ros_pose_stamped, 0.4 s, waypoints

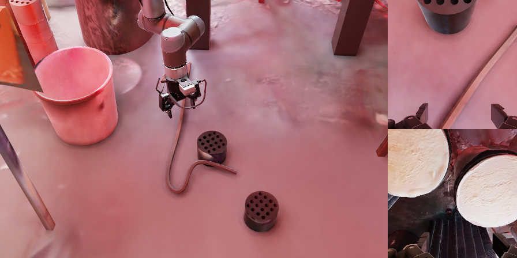R 373 -379 1159, 46 -1 -89, 3 100 0, 88. L -454 330 58, -11 -6 -99, -55 83 1, 88. Camera -1491 173 1205, 64 7 -76, 9 -100 -2
right_pose: {position: {x: 0.3730, y: -0.3791, z: 1.1594}, orientation: {x: 0.012, y: 0.972, z: -0.002, w: 0.236}}
right_gripper: {position: 0.0875}
left_pose: {position: {x: -0.4541, y: 0.3303, z: 0.0579}, orientation: {x: 0.289, y: -0.955, z: 0.014, w: 0.060}}
left_gripper: {position: 0.0876}

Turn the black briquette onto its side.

right_gripper: {position: 0.0876}
left_pose: {position: {x: -0.5479, y: 0.3101, z: 0.0738}, orientation: {x: 0.571, y: -0.819, z: 0.036, w: 0.048}}
